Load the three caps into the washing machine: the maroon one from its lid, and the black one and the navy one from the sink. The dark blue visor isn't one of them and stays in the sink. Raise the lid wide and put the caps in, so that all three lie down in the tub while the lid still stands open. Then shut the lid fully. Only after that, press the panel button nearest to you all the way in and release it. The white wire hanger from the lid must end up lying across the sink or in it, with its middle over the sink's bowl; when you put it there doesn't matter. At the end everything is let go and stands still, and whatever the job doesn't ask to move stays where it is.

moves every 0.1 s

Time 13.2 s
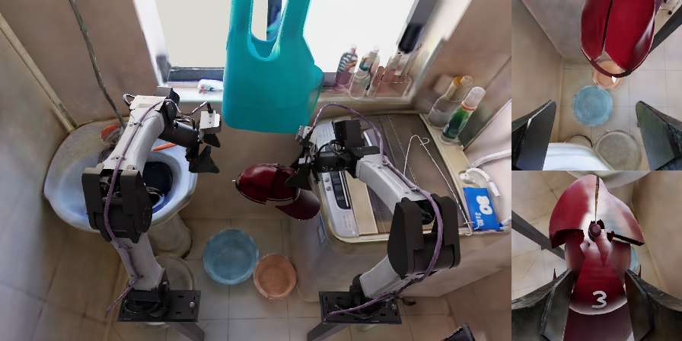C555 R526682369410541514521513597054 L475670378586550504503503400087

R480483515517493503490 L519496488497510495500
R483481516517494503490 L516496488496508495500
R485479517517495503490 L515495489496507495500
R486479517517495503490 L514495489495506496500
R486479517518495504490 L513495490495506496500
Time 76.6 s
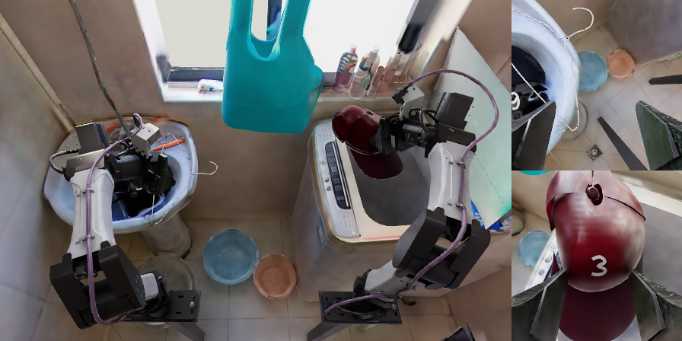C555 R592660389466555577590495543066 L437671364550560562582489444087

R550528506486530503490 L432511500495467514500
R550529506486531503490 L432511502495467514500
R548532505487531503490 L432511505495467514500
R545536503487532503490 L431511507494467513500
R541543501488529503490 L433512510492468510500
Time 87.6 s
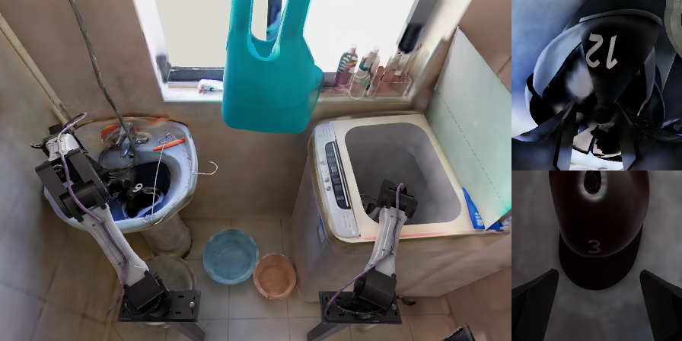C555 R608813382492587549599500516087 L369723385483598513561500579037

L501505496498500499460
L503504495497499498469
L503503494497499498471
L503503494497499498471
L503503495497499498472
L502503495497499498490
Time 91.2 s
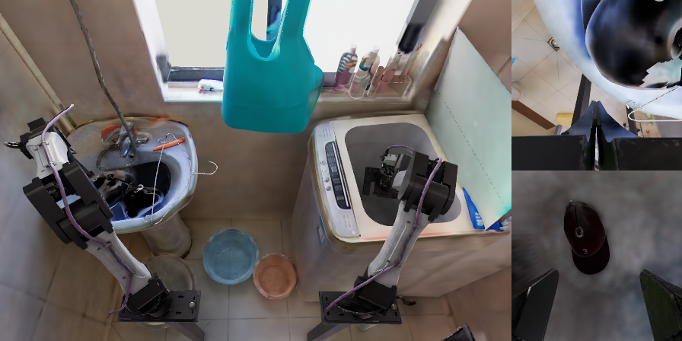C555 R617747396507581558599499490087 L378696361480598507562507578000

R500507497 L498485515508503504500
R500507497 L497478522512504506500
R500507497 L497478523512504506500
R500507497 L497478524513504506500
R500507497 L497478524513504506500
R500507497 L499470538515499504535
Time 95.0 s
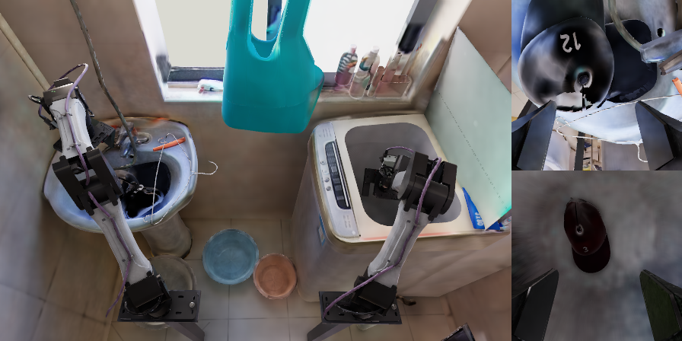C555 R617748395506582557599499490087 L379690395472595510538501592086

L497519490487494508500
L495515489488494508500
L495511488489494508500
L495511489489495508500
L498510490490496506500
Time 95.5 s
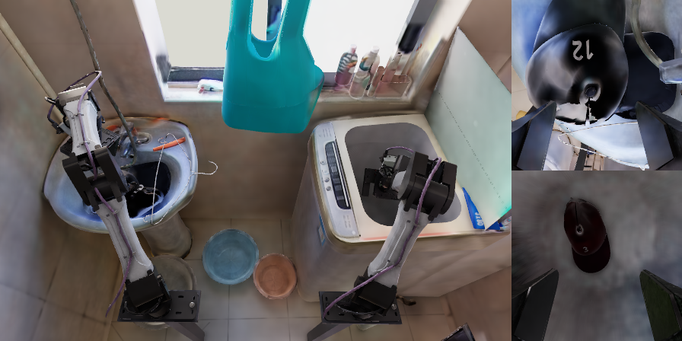C555 R617748395506582557599499490087 L379697394463593495531518593086

L499510489490497505500
L499508489491497504500
L498508489491497504500
L499509489491497505500
L499510489490497505500
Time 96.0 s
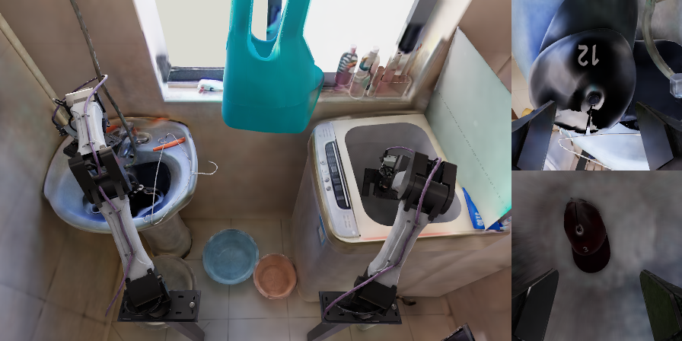C555 R617748395506582557599499490087 L378701393458590487527526593086

L500508489491497504500
L500506491492498502500
L501503490494499501500
L500500490495499501500
L501500489495500500500
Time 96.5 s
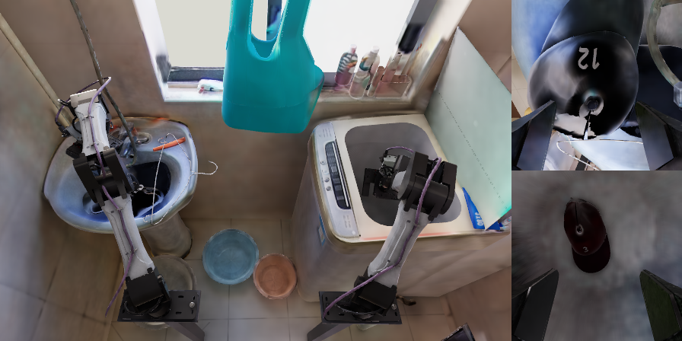C555 R617748395506582557599499490087 L378703393456588482524531592086

L502500490495500500500
L502500490495500500500
L502500491496500500500
L502500493497500500500
L501498496
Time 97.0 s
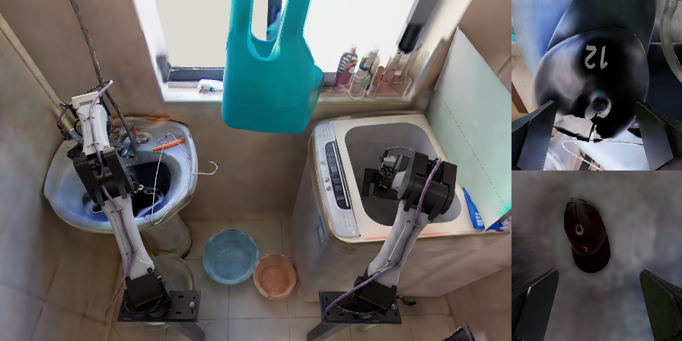C555 R617748395506582557599499490087 L378705390457587477524536590086

L500493500
L500492501
L500492501
L500493501
L500493501
L500494501
L500496501
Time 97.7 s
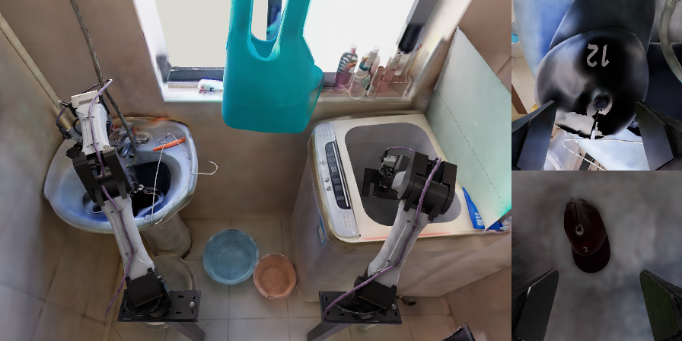C555 R617748395506582557599499490087 L378704391456587478524535591086

hold
hold
hold
L498508499
L496516497
L493522496
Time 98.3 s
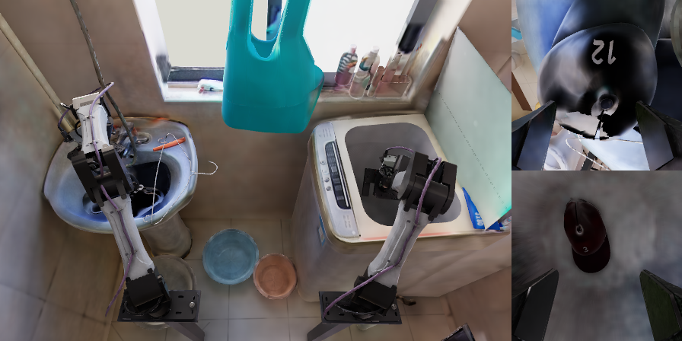C555 R617748395506582557599499490087 L380706388457587475525538589086

L488523501504500501500
L486523504505500502500
L485525506505501502500
L484520507505501502500
L483521507505500502500
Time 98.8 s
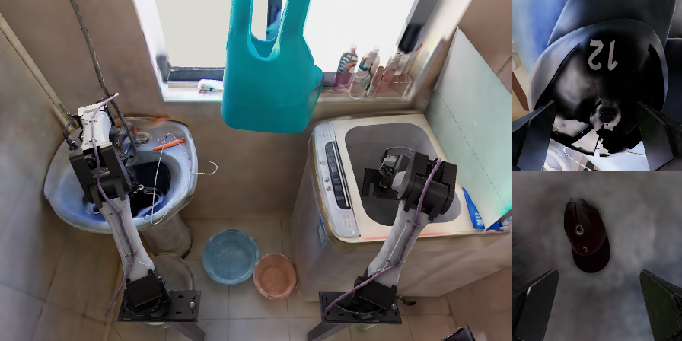C555 R617748395506582557599499490087 L380713386457587475525538589086

L482520506506500502500
L482520504505500502500
L483515503504500501500
L485513503503500501500
L487514500
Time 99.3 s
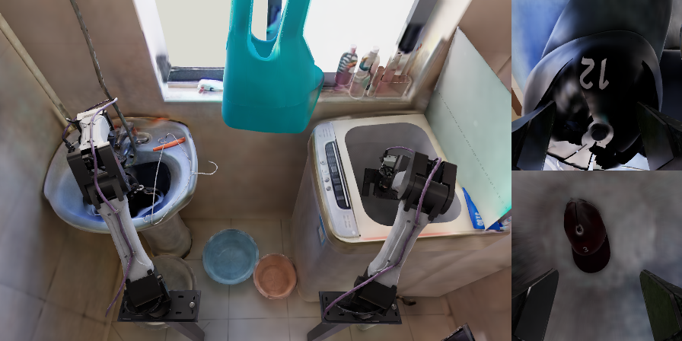C555 R617748395506582557599499490087 L378717387456587477524535590086

L488516499
L489517498
L489517497
L490515496
L491513496
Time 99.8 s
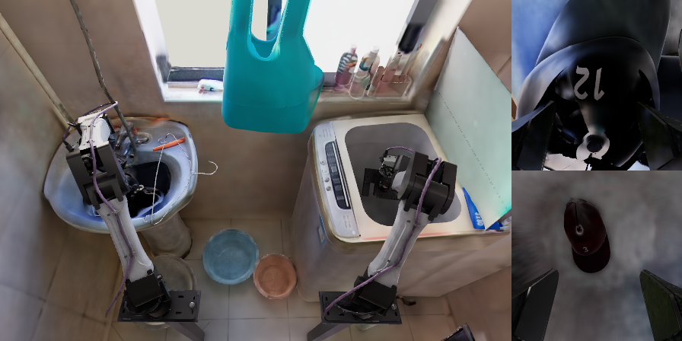C555 R617748395506582557599499490087 L377719387455587479524534591086

L491511496
L492510495
L492510495
L492510495
L493509495
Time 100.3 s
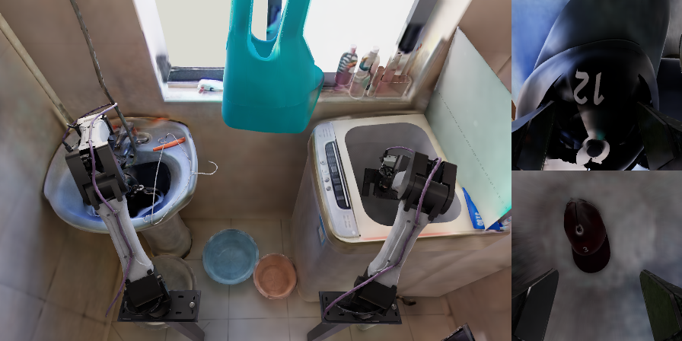C555 R617748395506582557599499490087 L376720387455587480524534591087

L494507496499501499460
L495506496499500499460
L496504496498500500460
L499503497498500500460
L500502497498500500460
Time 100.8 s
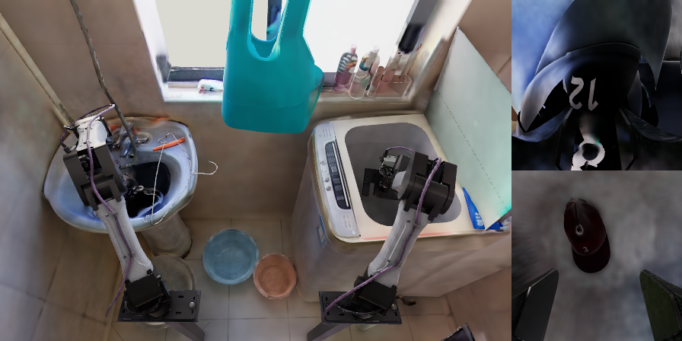C555 R617748395506582557599499490087 L374721387456588481525532591039

L501502497498500500462
L500502497498500500462
L501502497498500500462
L500502497
L501502497
L500502497
L501502497
L501502497
L500502497
L500502497
L500502498
L500502498
L501502498
L500502498
L500501498
L500501498
L500501498
L500501498
L500501498
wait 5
R500485499 L501493497
R500470498502500500500 L502487495
R500456496 L503481493
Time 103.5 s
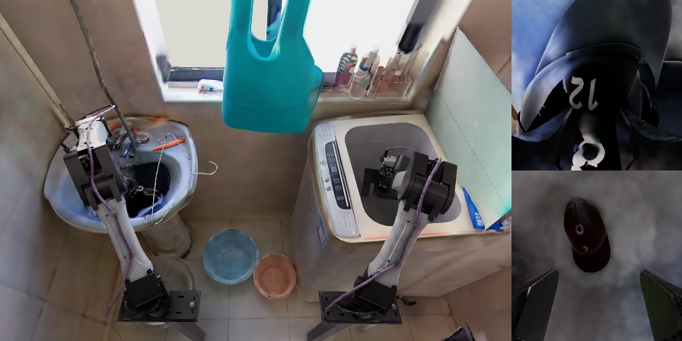C555 R617747394506582557599499490087 L374722386456587479524534591039

R500456496 L503481494
R501448497503499499500 L504476492
R499449494502499500500 L505470491
R497448490501498501500 L506464491
R496457491 L506464492
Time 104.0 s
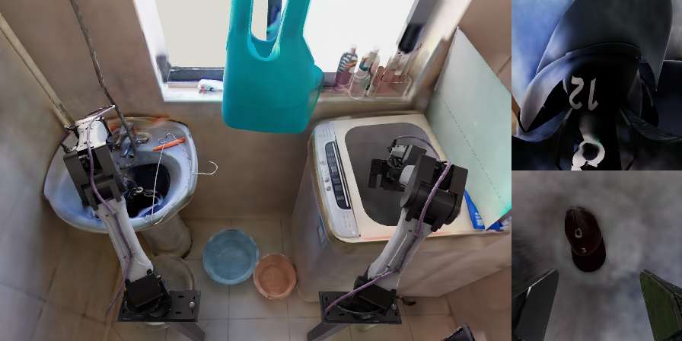C555 R618733395509579560599497489087 L374721385456587478524536590039

R495447490502498502500 L507453489504502498490
R494436490502497502500 L507443487507504498490
R494421490503497502500 L508430484512508495490
R496409494506497501500 L507421484518512493490
R495407494506497501500 L507417487523515491490
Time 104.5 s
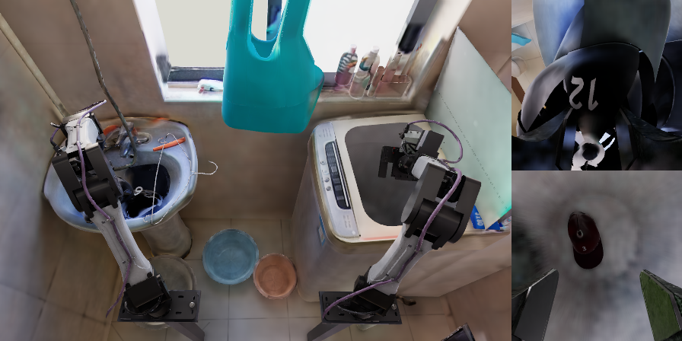C555 R619708393509576564599497490087 L375706375458588479530535589039

R493412489504497502500 L509418494528517490490
R486422485503496503500 L515425503531518490490
R480429481502496503500 L521431509533520489490
R469442479499495508500 L529445514531524491490
R463450479496493512500 L534455518530528493490
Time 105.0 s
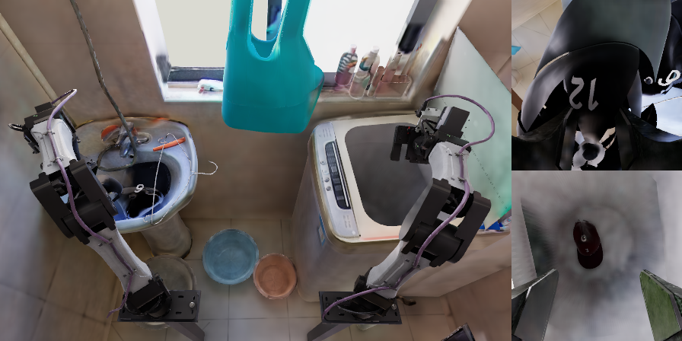C555 R618683391507574567600498492087 L379687363468595499548517586039

R454461479493491518500 L540465521529531495490
R447470476490490523500 L541468527531532496490
R440480474489489525500 L540468532533531498490
R434489474487489527500 L539467535534531499490
R443496477488491523500 L532467539532526500490
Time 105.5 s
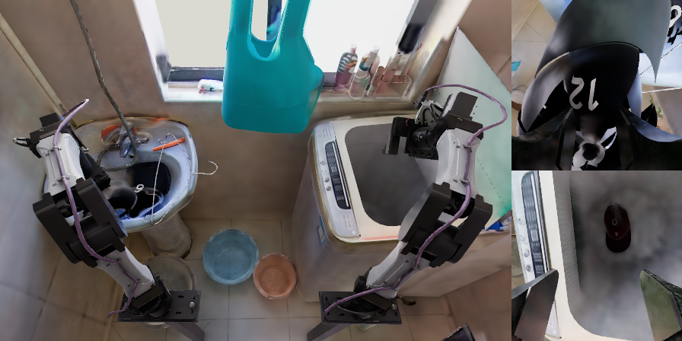C555 R605674385485579560599517502087 L392685357479597514571505570039

R444496478488492523500 L532468539532526500490
R444495479488492524500 L534469538532526499490
R450493482490493521500 L532470535531523499490
R447492481490493522500 L535466535532525499490
R444491479489493523500 L536465535533526499490
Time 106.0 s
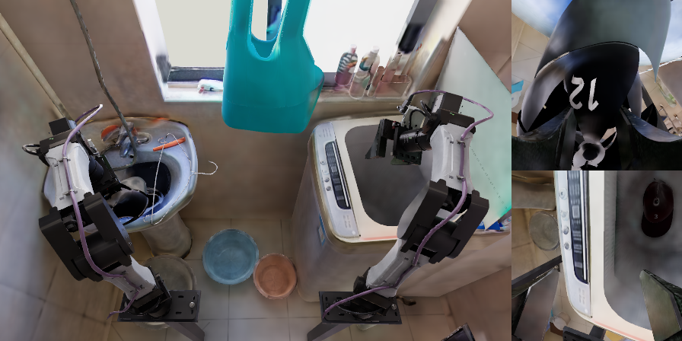C555 R590675381465580549593536507087 L401685356488596526585497553039

R450491481490494521500 L534467535532524499490
R448491480489493522500 L536467534532525498490
R446490479488493524500 L538467534532527497490
R451490480489494522500 L535467534531524497490
R448489478488493523500 L538466533532526497490
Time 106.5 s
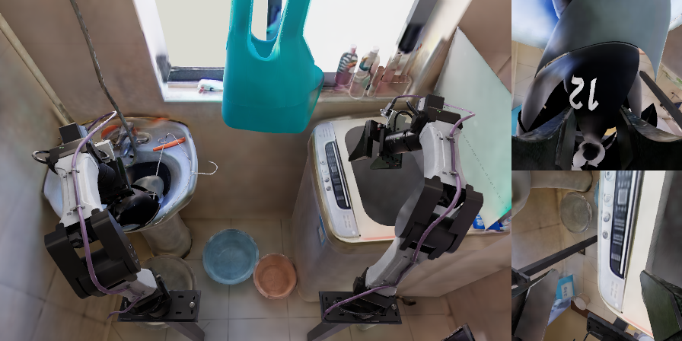C555 R577674377447576538584553511087 L411684354498594535594489532039

R446488476487493524500 L541466533532527497490
R451490477487494522500 L538466532531525497490
R448491475485493523500 L540466533532526496490
R446492472483493525500 L542466532532527495490
R452492473484494523500 L539467532531524495490
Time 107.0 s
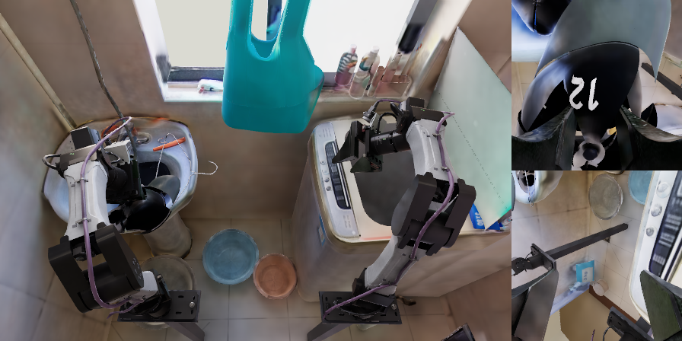C555 R564673374433568528573567514087 L419684354509591541598485512039

R450491472483494524500 L542466532532526494490
R449488473483494525500 L545465532533527494490
R454488475484495522500 L542465531532525494490
R452487474483494523500 L545464531532526493490
R451486474482494524500 L546464531532527493490
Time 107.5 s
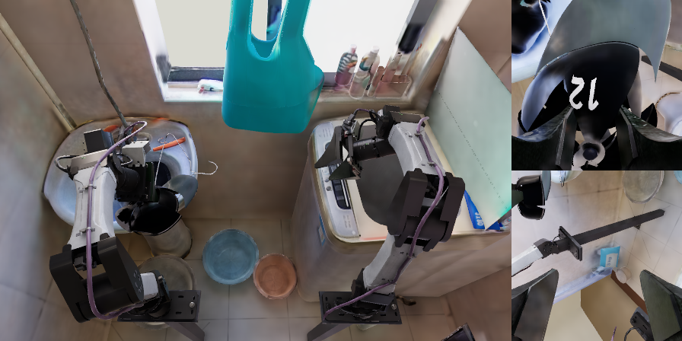C555 R550673369419557514558580512087 L429684354521587544598482489039

R457486476483495522500 L543465531531525493490
R469486481486497517500 L548465530531527492490
R483486487490500512500 L551464530532529490490
R489486489492501510500 L558464530533532489490
R491488489492501508500 L561464530534534488490
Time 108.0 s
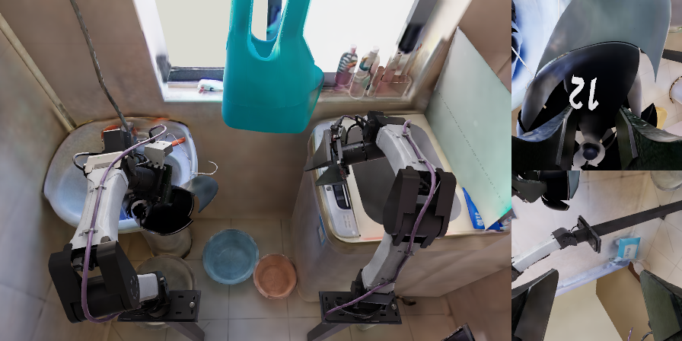C555 R541673365412547504547588507087 L441685355537582543589480460039

R492488490493501507500 L562463530534534488490
R492488491493501507500 L562462530533534487490
R494489491494500506500 L563463529532534486490
R496491492495500504500 L564465528531535485490
R497494493496500502500 L564465527530535484490
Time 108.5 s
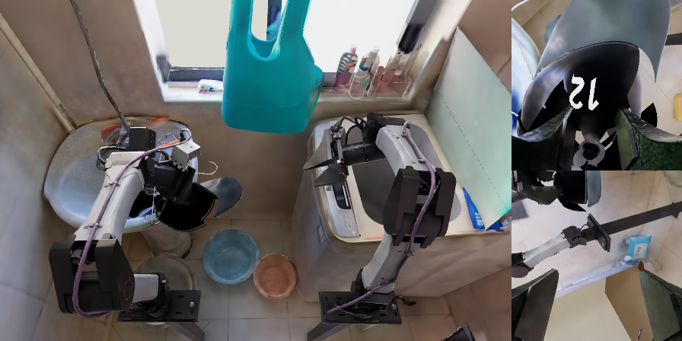C555 R539671364409542503542591503087 L456685358554576536570484430039

R499496495497500501500 L565463526530535483490
R499498496 L563461526530534483490
R500499498 L560457526530531482490
R500499499 L549453526528523482490
L546451525527521482490
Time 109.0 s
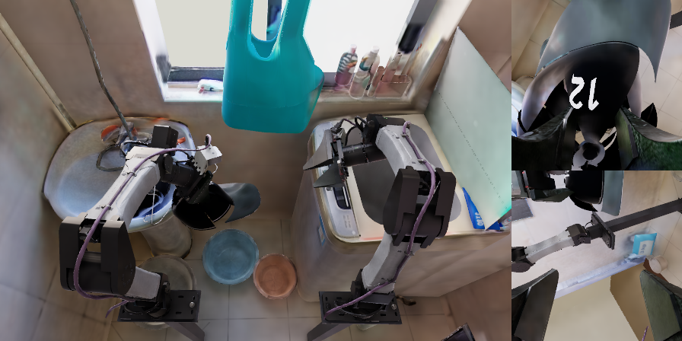C555 R539670363409541502541591500087 L467688360564573524548487413039

L540452523525517482490
L542453522524518482490
L543455520523518482490
L543454520523518482490
L543454519522517481490
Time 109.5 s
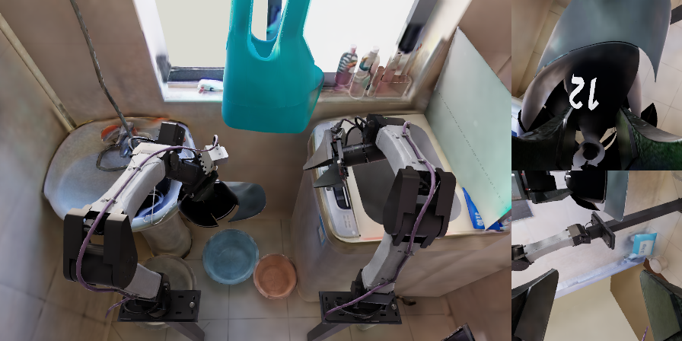C555 R539670363409541502541591500087 L471688361567571520537490408039

L541453519522516481490
L541454518521516481490
L542453518521516481490
L540454517521515481490
L537454515520513481490
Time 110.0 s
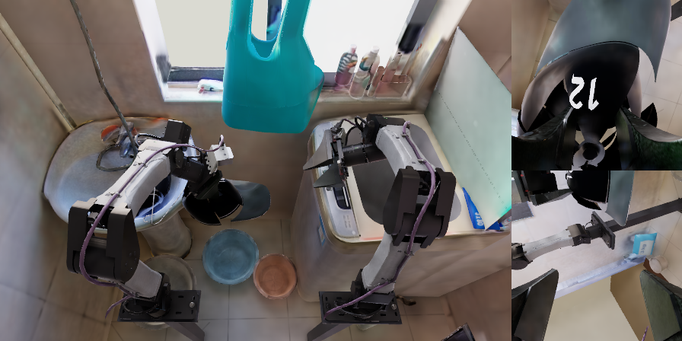C555 R539670363409541502541591500087 L474688362570570516530492405039

L534454515519511481490
L533454515518510481490
L533454515518510481490
L532454515518509481490
L530457514517509482490
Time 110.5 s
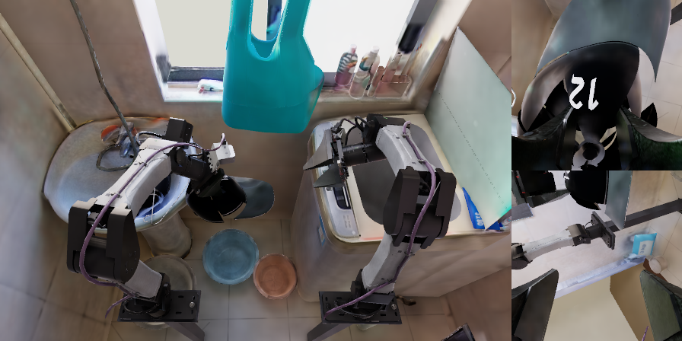C555 R539670363409541502541591500087 L476686363572567516527494404039

L524463511515507484490
L519469509512506487490
L514477507509504490490
L511486505506503493490
L507493503503502495490
